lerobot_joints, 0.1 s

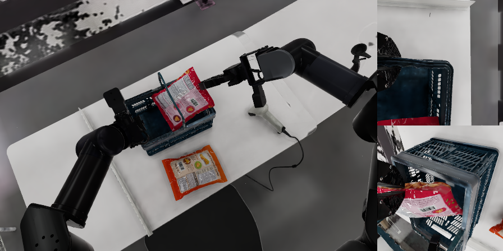R joints -61 -58 67 -71 84 -43 -19, 570 -268 221, 45 62 -65, -28 78 56, 5. L joints -78 15 -94 -58 127 34 47, 596 22 154, 38 -7 -92, -10 -99 4, 12. Camera 225 17 1068, 27 -17 -95, -54 -84 0
{"right_j1.pos": -61.0, "right_j2.pos": -57.9, "right_j3.pos": 66.8, "right_j4.pos": -70.9, "right_j5.pos": 84.5, "right_j6.pos": -43.1, "right_j7.pos": -18.9, "right_grip.pos": 5, "left_j1.pos": -77.9, "left_j2.pos": 14.6, "left_j3.pos": -93.9, "left_j4.pos": -57.8, "left_j5.pos": 126.6, "left_j6.pos": 34.2, "left_j7.pos": 47.1, "left_grip.pos": 13}

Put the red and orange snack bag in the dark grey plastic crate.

{"right_j1.pos": -61.5, "right_j2.pos": -53.6, "right_j3.pos": 67.1, "right_j4.pos": -68.1, "right_j5.pos": 80.6, "right_j6.pos": -45.7, "right_j7.pos": -12.6, "right_grip.pos": 0, "left_j1.pos": -77.7, "left_j2.pos": 14.7, "left_j3.pos": -94.0, "left_j4.pos": -57.8, "left_j5.pos": 126.6, "left_j6.pos": 34.2, "left_j7.pos": 47.2, "left_grip.pos": 0}
